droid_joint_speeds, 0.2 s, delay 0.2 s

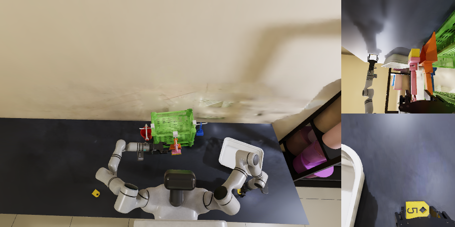R joints 60 67 103 -86 89 -42 152, 130 -476 13, 1 5 -100, -99 12 0, 62. L joints -27 -89 104 63 51 74 90, 353 57 238, 10 -96 -26, 99 13 -8, 39. Camera -126 14 1422, 54 2 -84, 3 -100 -1

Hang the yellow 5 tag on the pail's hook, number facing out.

[0.03, -0.02, -0.01, -0.03, -0.02, -0.01, -0.01, 0.17, 0.00, 0.00, 0.00, 0.00, 0.00, 0.00, 0.00, 0.38]
